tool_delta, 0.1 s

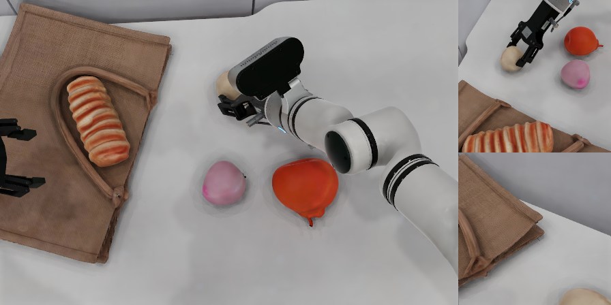R 22 896 386, -38 77 52, 80 -1 60, 58. L -254 757 234, 62 77 16, 26 0 -97, 59. Camera 932, 0 95 30, 100 0 0

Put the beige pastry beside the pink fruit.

R500499500500500501501 L500500500500500500501
